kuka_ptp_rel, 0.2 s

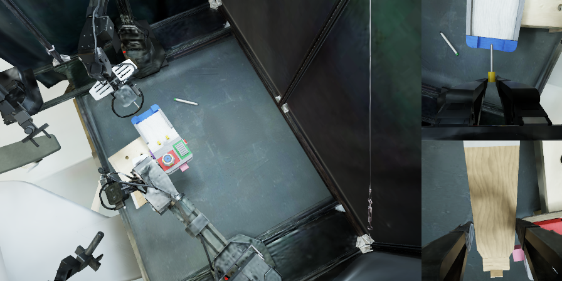R joints 18 -1 0 8 88 -71, -137 -130 227, -13 -2 -99, 1 100 -2, 39. L joints -25 -10 9 8 90 -41, -102 187 240, 12 -9 -99, -96 -26 -9, 10. Camera -40 -298 1037, 13 27 -95, 90 -44 0

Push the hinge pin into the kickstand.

R: PTP_REL {A1 -1.50, A2 0.13, A3 -1.01, A4 -0.49, A5 -1.48, A6 6.66}
R: GRIP(0.0)
L: PTP_REL {A1 -3.50, A2 4.26, A3 -4.45, A4 2.18, A5 1.46, A6 -10.24}
L: GRIP(0.0)
